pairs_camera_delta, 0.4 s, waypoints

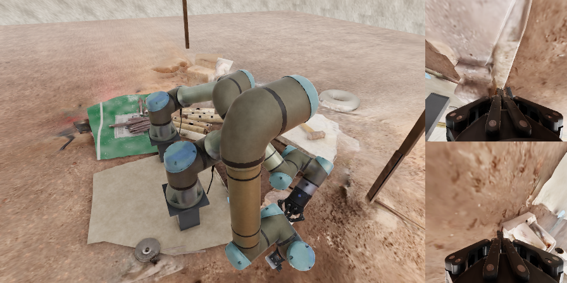R 275 417 916, 8 30 95, -62 -73 28, 0. L 292 349 937, -51 85 14, 71 50 -49, 0. Camera 732, 0 -80 -60

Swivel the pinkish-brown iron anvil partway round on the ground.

R: position x=-4 y=+2 z=+7 rotation rx=+0.6 ry=-0.5 rz=-0.4 | L: position x=-4 y=+0 z=+3 rotation rx=+0.6 ry=-0.6 rz=-1.1 grip=-1
